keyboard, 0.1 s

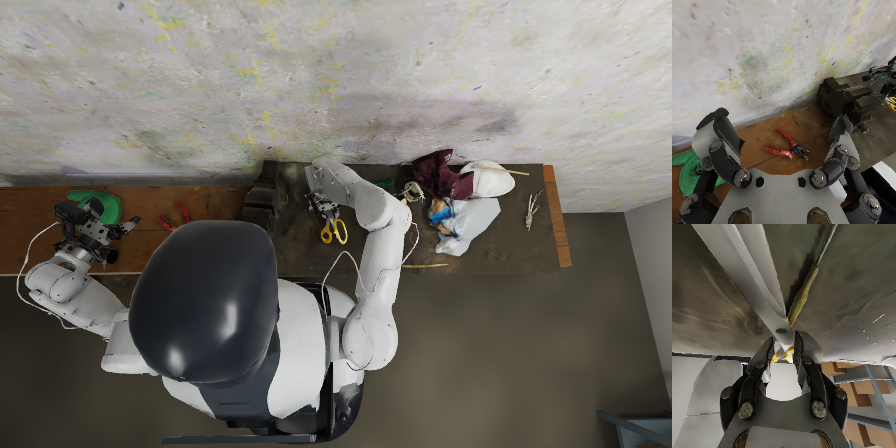R -26 1181 331, 7 97 -25, 96 0 28, 27. L -630 889 271, 36 26 90, 93 -1 -37, 120. Camera 1242, 0 97 24, 100 0 0

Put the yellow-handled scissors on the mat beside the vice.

R> a14 f2 w3 k1 e3 x27
